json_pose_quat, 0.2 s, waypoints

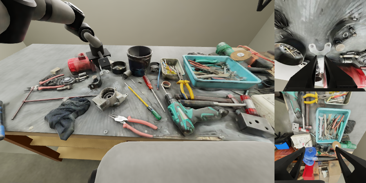R 457 -352 313, 1 0 -100, 100 0 1, 90. L 549 251 46, 9 6 -99, -51 86 1, 20. Base. Camera 62 61 364, 70 0 -71, 0 -100 0
{"right": {"position": [0.457, -0.352, 0.313], "rotation": [0.001, 0.708, 0.707, 0.003], "gripper": 0.090}, "left": {"position": [0.549, 0.251, 0.046], "rotation": [0.049, -0.266, 0.962, 0.016], "gripper": 0.020}, "base": [0.000, 0.000, 0.000]}

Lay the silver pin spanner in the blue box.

{"right": {"gripper": 0.089}, "left": {"position": [0.555, 0.254, 0.070], "rotation": [0.065, -0.270, 0.961, 0.015], "gripper": 0.000}}
